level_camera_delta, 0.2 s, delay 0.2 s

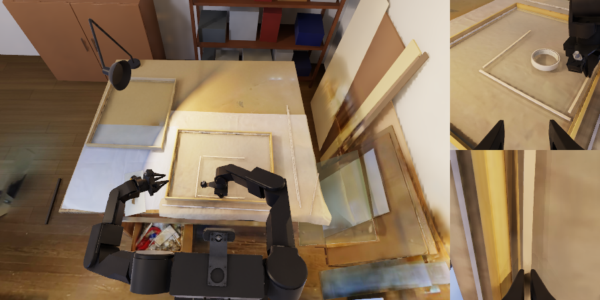R -13 1302 528, -1 97 -26, 5 26 96, 5. L -287 1144 552, 80 35 49, 52 0 -85, 33. Camera 1330, 0 85 53, 100 -1 0

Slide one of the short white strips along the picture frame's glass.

R500507498500500500513 L500500500500500500502
